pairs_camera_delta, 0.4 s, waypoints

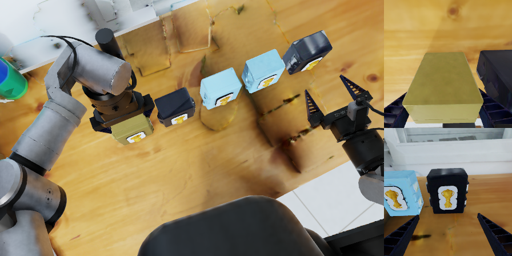R 351 -113 976, -39 -86 33, 92 -39 7, 103. L -160 -10 951, 7 33 94, 92 -39 7, 89. Camera 1016, 0 -18 -98

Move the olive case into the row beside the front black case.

R: position x=+0 y=+0 z=+0 rotation rx=-0.1 ry=+0.1 rz=+0.0 grip=+1 | L: position x=+0 y=+1 z=+2 rotation rx=+0.0 ry=+0.0 rz=-0.1 grip=+15
